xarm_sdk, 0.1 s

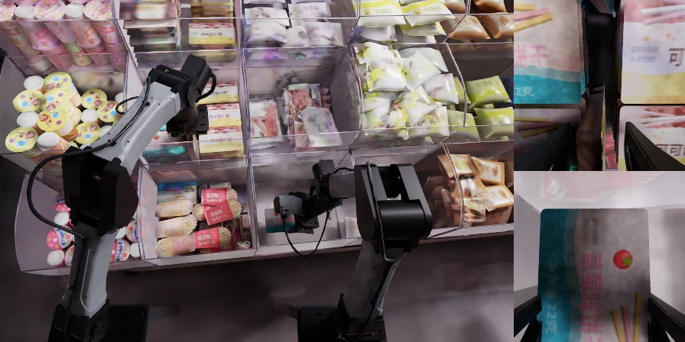R 276 -181 91, -12 48 -87, 99 9 -9, 74. L 474 108 256, 16 3 -99, 12 -99 -1, 43. Camera 58 -25 971, 39 -6 -92, 0 -100 7
right.set_servo_cartesian([276.0, -180.8, 91.5, -174.0, -29.4, 92.2])
right.set_gripper_position(645)
left.set_servo_cartesian([473.7, 108.1, 256.3, -179.7, -9.0, 7.1])
left.set_gripper_position(372)

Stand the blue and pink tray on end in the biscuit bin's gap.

right.set_servo_cartesian([299.6, -187.3, 177.1, -173.7, -33.4, 83.2])
right.set_gripper_position(594)
left.set_servo_cartesian([478.2, 110.3, 289.8, -179.9, -14.3, 7.3])
left.set_gripper_position(376)
